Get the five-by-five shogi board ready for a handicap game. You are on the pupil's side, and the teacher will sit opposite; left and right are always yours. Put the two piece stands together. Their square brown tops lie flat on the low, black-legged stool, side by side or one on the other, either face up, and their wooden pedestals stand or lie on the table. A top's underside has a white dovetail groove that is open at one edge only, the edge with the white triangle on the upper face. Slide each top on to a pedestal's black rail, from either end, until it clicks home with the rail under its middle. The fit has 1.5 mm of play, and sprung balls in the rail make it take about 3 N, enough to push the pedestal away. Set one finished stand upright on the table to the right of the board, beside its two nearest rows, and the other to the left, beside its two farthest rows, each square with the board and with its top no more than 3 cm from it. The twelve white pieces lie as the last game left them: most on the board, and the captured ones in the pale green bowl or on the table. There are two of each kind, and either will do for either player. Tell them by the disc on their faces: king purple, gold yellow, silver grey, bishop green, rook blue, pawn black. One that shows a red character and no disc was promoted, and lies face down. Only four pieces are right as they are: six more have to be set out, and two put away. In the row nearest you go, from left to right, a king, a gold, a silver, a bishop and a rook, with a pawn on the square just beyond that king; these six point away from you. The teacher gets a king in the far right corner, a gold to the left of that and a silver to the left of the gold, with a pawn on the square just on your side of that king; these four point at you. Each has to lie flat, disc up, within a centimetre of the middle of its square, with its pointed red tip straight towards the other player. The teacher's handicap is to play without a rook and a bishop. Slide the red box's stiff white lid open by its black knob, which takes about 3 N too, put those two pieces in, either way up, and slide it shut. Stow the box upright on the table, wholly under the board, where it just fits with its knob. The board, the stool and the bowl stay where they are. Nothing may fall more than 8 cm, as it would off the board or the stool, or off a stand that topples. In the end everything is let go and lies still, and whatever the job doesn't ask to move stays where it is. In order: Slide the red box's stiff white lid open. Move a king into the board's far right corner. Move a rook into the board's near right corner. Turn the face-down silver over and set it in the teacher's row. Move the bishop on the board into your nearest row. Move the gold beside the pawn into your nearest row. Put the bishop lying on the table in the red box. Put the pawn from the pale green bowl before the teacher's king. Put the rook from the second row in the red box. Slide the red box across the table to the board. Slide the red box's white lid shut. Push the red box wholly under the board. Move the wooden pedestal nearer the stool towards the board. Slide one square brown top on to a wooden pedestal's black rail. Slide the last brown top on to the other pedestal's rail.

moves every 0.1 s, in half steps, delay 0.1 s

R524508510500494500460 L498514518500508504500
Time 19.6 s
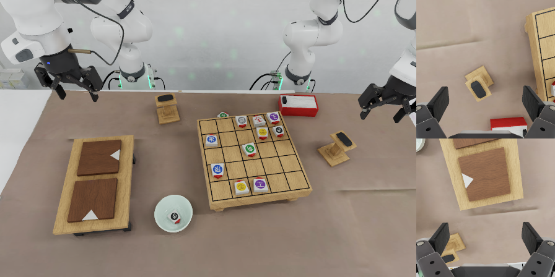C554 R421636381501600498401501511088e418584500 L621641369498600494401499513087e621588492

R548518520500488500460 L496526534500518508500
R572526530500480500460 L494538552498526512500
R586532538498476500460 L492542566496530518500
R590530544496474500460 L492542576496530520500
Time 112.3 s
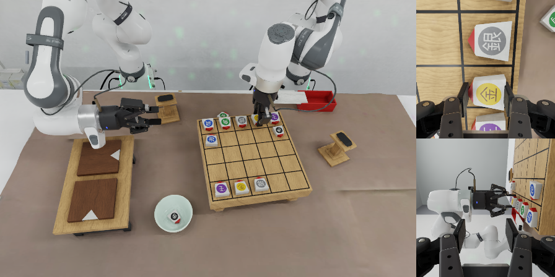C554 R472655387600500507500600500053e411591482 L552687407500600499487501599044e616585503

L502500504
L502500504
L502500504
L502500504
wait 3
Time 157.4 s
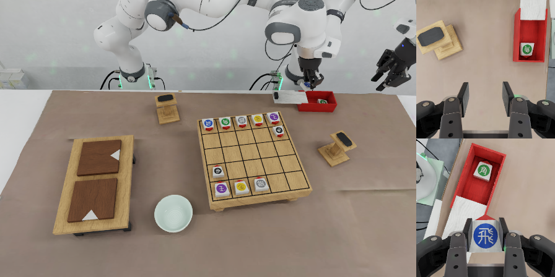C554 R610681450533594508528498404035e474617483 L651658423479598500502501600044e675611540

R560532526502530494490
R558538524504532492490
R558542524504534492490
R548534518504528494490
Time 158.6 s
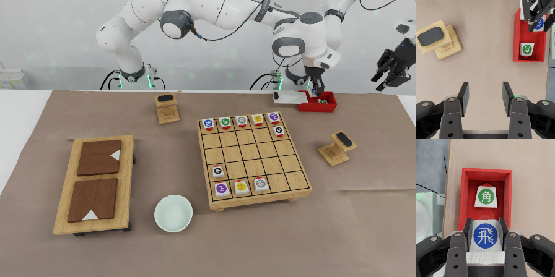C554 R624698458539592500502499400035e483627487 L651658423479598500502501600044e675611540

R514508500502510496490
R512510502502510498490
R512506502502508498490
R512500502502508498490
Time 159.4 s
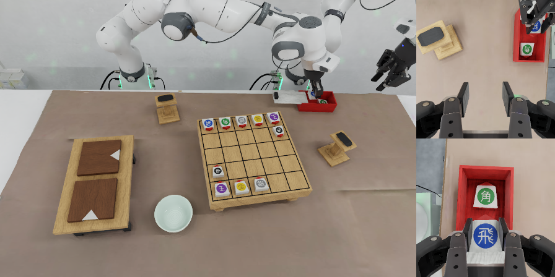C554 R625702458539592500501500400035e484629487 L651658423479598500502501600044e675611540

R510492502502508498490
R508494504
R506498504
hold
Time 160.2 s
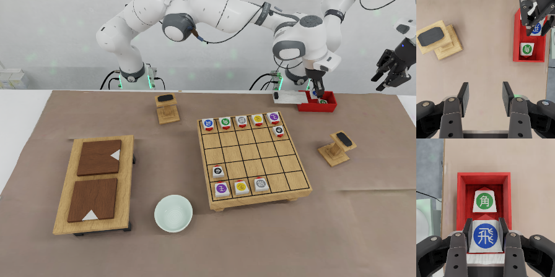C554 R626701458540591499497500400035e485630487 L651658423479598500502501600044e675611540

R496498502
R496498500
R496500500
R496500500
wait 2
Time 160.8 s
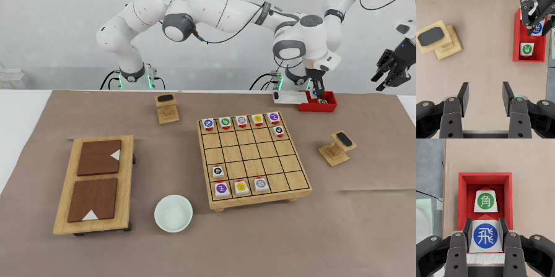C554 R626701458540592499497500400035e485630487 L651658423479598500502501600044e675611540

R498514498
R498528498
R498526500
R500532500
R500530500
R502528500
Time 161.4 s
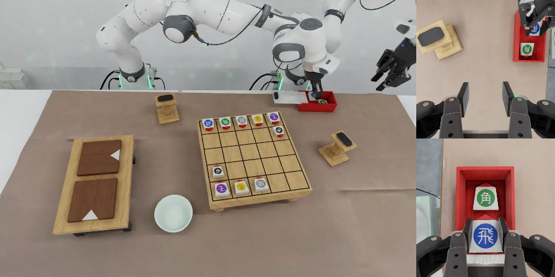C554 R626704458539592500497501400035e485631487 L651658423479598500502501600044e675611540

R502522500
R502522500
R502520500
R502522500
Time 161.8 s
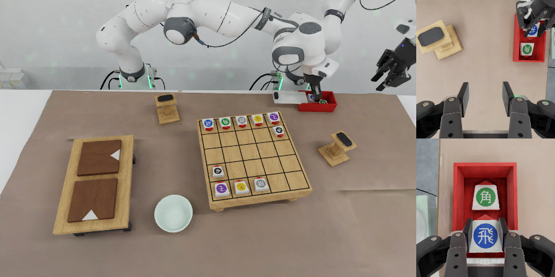C554 R626708458539592500497501400035e486632487 L651658423479598500502501600044e675611540

R500522500
R500520500
R500514500
R500510500
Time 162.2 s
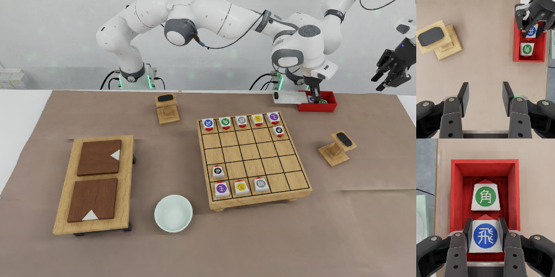C554 R626710458539592500497501400035e486634486 L651658423479598500502501600044e675611540

R500506500
R500504500
R500504500
R500504500
R498504500
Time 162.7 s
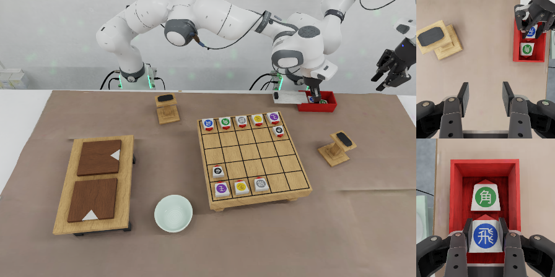C554 R627711458539592500497501400035e486634486 L651658423479598500502501600044e675611540

R496504500
R494500498
R494498496
R494496496
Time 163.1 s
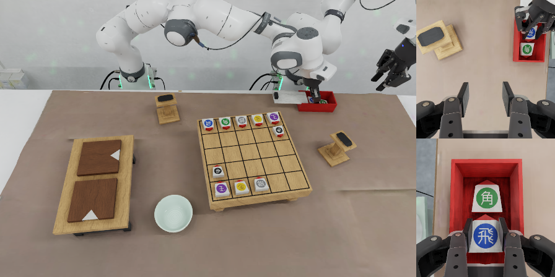C554 R627712459540592500497501400035e486634486 L651658423479598500502501600044e675611540

R494494498
R494494500
R494496500
R496498500
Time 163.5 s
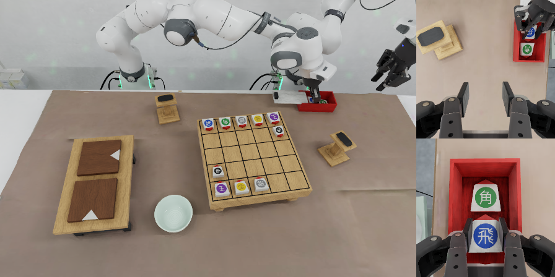C554 R627711458540592500497501400035e486633486 L651658423479598500502501600044e675611540

hold
hold
hold
hold
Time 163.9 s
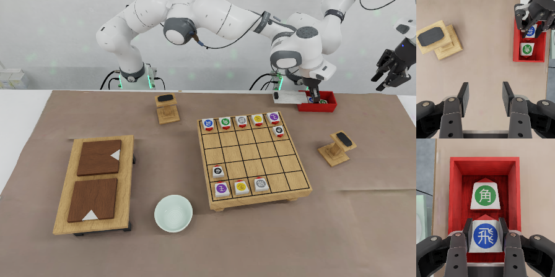C554 R626711458540592499497500400035e486632486 L651658423479598500502501600044e675611540

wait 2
R502500502500500498514 L494518514504492502540
R502500502500500498509 L488538526508486504540
R502500502500500500509 L480558544514480506540
R500500500500500500505 L478574554516474510530
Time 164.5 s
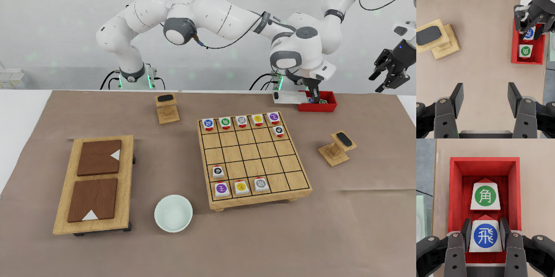C554 R626711458540592499498500400042e486632486 L650661424480598502498498600063e674611541

L476572556514474512518
R500482500 L472574558514472516505
R500466500 L466572562514472518500
R500454500 L462568562514472518500
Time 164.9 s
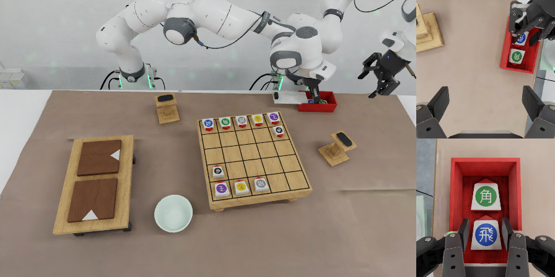C554 R626710458541591499498500400044e485632486 L648672432479597508486489598087e673611545

R496446502 L460570562514472520500
R494444502 L458570562514470520500
R492446504 L460568560514470520500e478514550
R466462504504500508500 L458568560514470520500e474512550
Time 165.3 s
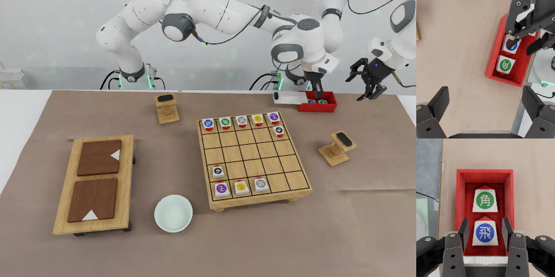C554 R626703458541591498498499400044e484629487 L645683440474596513473480594087e671613551

R438478506504500512500 L460568562514468518500
R418492506504500514500 L462566560514468518500
R398498508506500516500 L462562554514470518500
R388498510506500516500 L462556550514472518500
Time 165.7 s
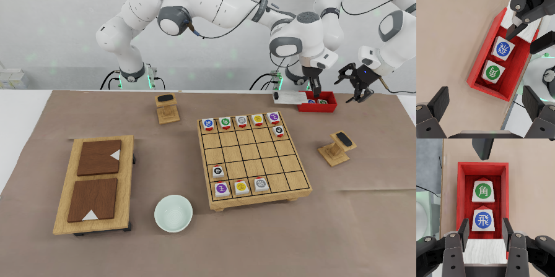C554 R620699457538593497498498400044e481623487 L641695449469593517461471588087e667613556

R384498516506500516500 L464552546512472518500
R408496520506500512500 L470536534510478516500
R408496524508500512464 L478518522516460508500
R408498524508498510464 L484504510522442500500
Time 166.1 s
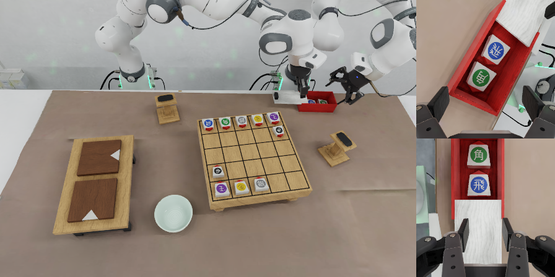C554 R606699456530595496497497400044e473612488 L638703455463591519453464581087e665614559

R400498522508498512465 L488498504530428496500
R420498520508498510480 L494498504524442496500
R422494520508496508495 L498500504528440492500
R430494522508496508500 L500502504530440492500
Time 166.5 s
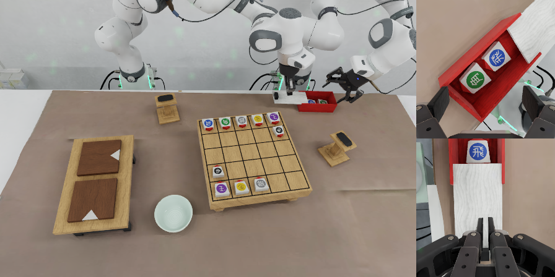C554 R593699456524597496496497400008e466605490 L636703456460590517431458559087e662612560

R434494522508494508500 L500502502530440492500
R442494520506494506500 L500504502528446492500
R452492520506494506500 L500504502524454494500
R460492520508494504500 L498504502522454494500
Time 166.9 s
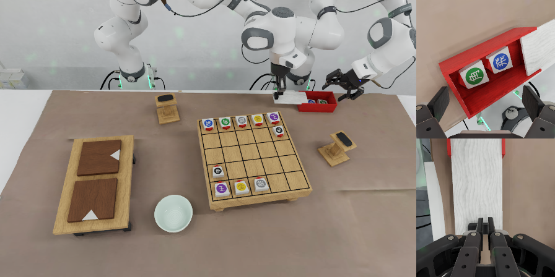C554 R584700457521598496495497400008e461601492 L636702456461590518416457532087e657608559

R470492520508494504500 L498502502522454496500
R474492520508494504500 L498502502522454496500
R478490518508494502500 L498502502520456496500
R480490518508494502500 L498504502520458496500
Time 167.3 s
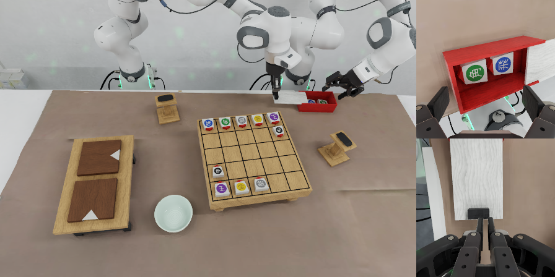C554 R579700457518598496495497400008e458598493 L636702456461590518409459509087e653605558

R480490518508492502500 L496504500520458498500
R486490518506492502500 L496504500516466498500
R492490518506494502500 L498504500528438494500
R498490518508494500500 L496504500542410488500
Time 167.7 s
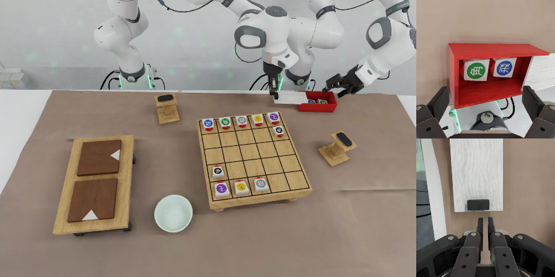C554 R576700457517598496495497400008e457597494 L636702456461590518408463488087e649602557

R500490516508494500500 L498504500552388482500
R502490516508494500500 L500506500556380480500
R502490516508494500500 L502508500558376478500
R502490514506494500500 L502510500560374480500e412450444
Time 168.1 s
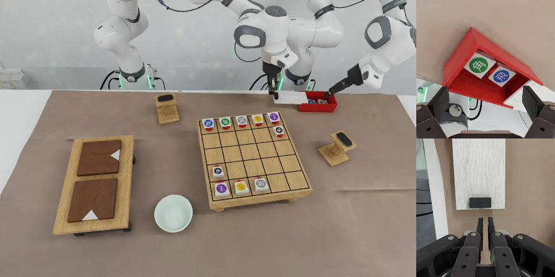C554 R575700458517599498496498400008e457597494 L635701457461590518427481435087e641598555

R504492508 L500510500560372480500e414456444
R504496502 L500510500560372480500
R506498500 L500510498542410488500
R506500498 L498510496524448496500
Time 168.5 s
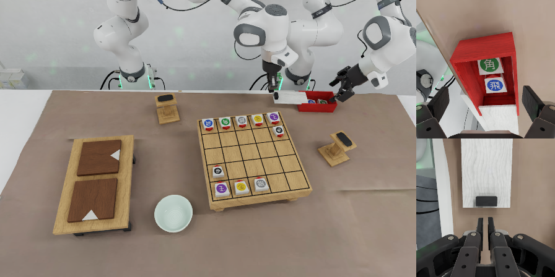C554 R575699460517599500498500400008e456597494 L635701457461590519480512403087e631593550

R506500498 L496508494510476502500
R506500498 L494504494504486506500
R506502498 L494504494502490506500
R504502498 L494502494502492506500
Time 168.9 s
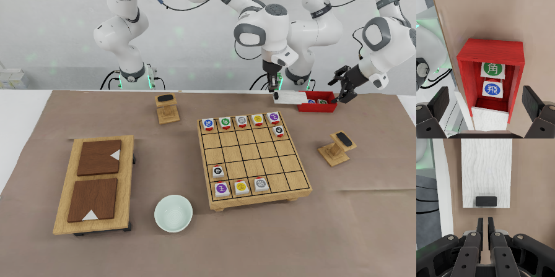C554 R575698459517599500498500400008e456597494 L636702457461590520494519402087e628592548

R504504500 L496504494502494504500
R504504500 L498504496
R504504500
R504504500
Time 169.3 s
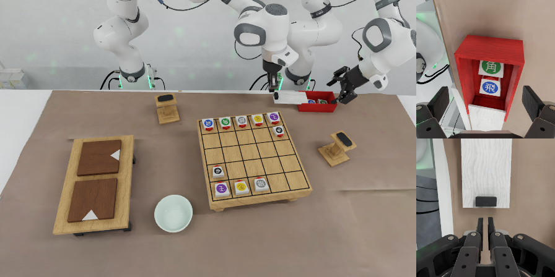C554 R575698459517599500498500400008e456597494 L635702457459589519497520402087e627591547

R504504500
R504504500 L502496498
R504504500 L502494498
L502496498
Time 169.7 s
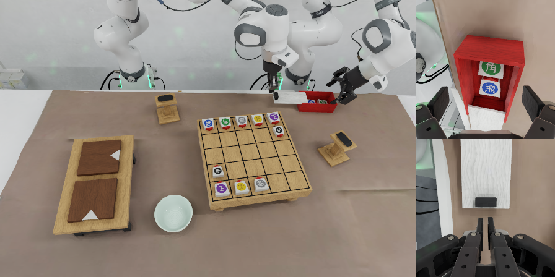C554 R576699459517599500498500400008e456597493 L635703457459589519498520402087e627591546

hold
hold
hold
hold
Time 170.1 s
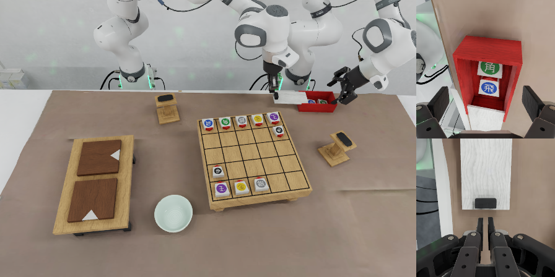C554 R576699459517599500498501400008e457597493 L635702456459589519497520402087e627591546

L498508502
L498518500
L498526498
L496534498
L496532500
L494524502
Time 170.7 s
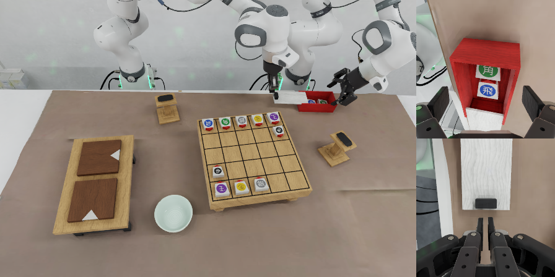C554 R576699459517599500498501400008e457597493 L635704456459589519497520402087e627590544

L494518512
L496514520
L496512520
L496510518
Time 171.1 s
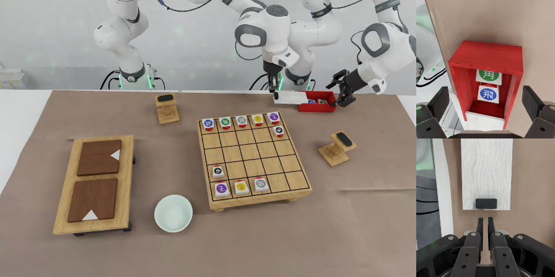C554 R576699459517599500498501400008e457597493 L635706457459589520497521402087e627590543

L496506514
L496506510
L496512508490500500500
L496518506484500500500
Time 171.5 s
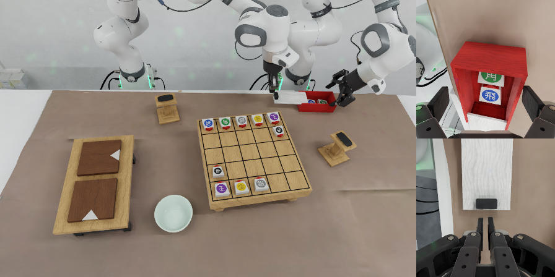C554 R576699460517599500498501400008e457597493 L635707457458589520497521402087e627590543

L496524504480500500500
L496524504478500500500
L494516504482500500500
L494514504482500500500
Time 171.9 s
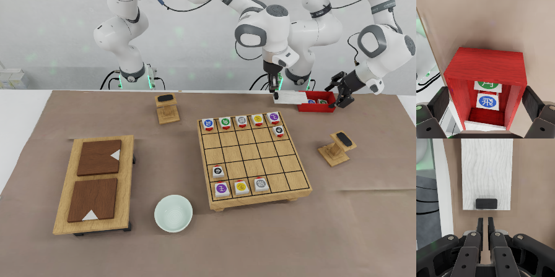C554 R576699460517599500498501400008e457597493 L635710457458590515496514401087e627591545

L496514502482500500500
L496516502482500500500
L496518502482500500500
L496518502482500500500
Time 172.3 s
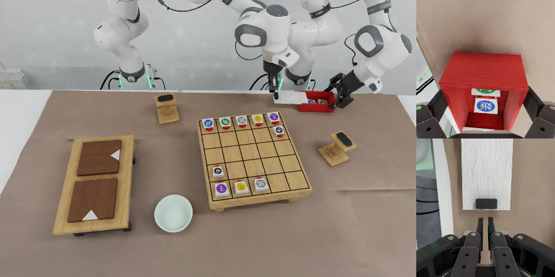C554 R576699460517599500498501400008e457597493 L635712457457590509496508400087e626592548

L494512502486500500500
L494506502490500498500
L494502502492500498500
L496500502494500498500
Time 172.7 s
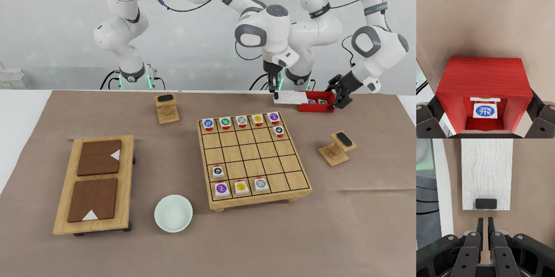C554 R576699460517599500498501400008e457597493 L635714457457590504496503400087e626593550

L498500504494500498500
L498500504494500498460
L498500504496500498460
L500500504496500498460
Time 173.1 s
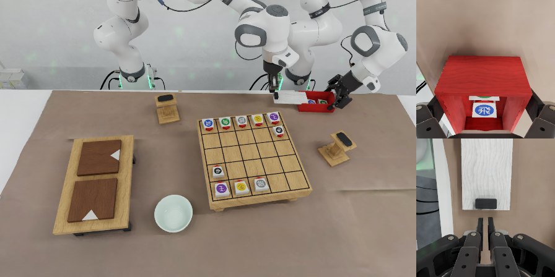C554 R576699459517599500498501400008e457597493 L635714456457590503497501400084e626593551

L500502504498500498460
L500502504500500498460
L500504504502500500460
L500504502
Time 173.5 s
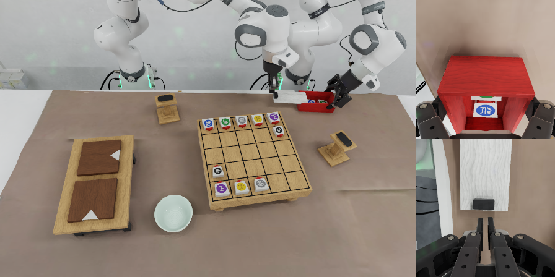C554 R576699459517599500498501400008e457597493 L635714457457590501496499400081e626595554

hold
hold
hold
hold
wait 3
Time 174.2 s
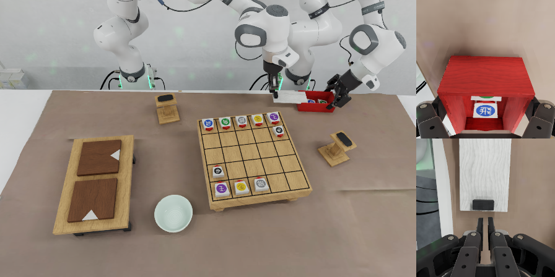C554 R576699459517599500498501400008e457597493 L635714457457590501497499400081e626595554

R498512502
R498524502498502500500
R496534504
R496542504500504500500
R498534504
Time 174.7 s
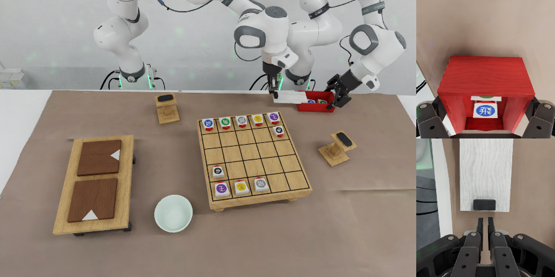C554 R576701460517599500498500400008e457597493 L635714457457591501497500400081e626595554

R502524502
R504516500
R504510500
R526510498
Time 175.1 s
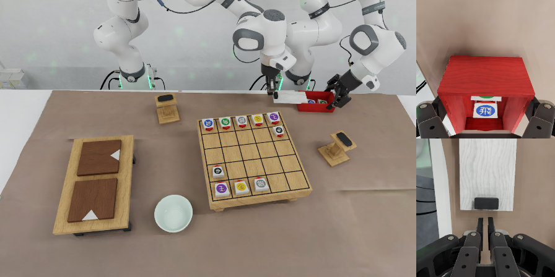C554 R575703460517599500498500400008e457597493 L635714457457591501497500400081e626595554

R546510498
R568510496
R582510494
R588510492
